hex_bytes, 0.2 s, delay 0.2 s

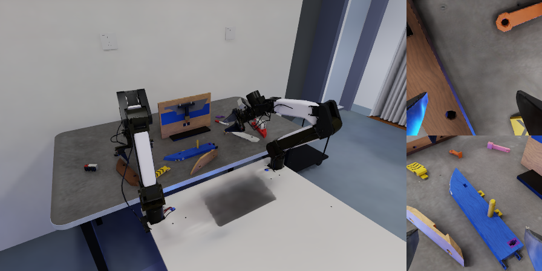R 109 496 968, -87 49 2, 2 0 100, 87. L -302 607 844, 2 100 -5, 91 0 41, 76. Camera 666, 0 49 87, 100 0 0

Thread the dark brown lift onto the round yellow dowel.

8008008008008008000007987578137F08086F2238
